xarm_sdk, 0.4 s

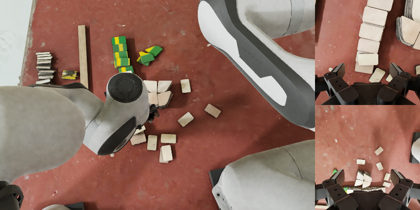R 323 -270 316, -3 0 -100, -100 -1 3, 85. L 237 -8 71, 1 0 -100, 21 -98 0, 85. Camera 6 -21 966, 30 -7 -95, -23 -97 0
right.set_servo_cartesian([323.0, -270.4, 316.3, 178.3, -0.2, -89.5])
right.set_gripper_position(849)
left.set_servo_cartesian([236.6, -8.0, 71.1, -179.9, -0.4, 12.2])
left.set_gripper_position(849)

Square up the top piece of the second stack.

left.set_servo_cartesian([239.7, -9.6, 46.2, -179.9, -0.3, 13.2])
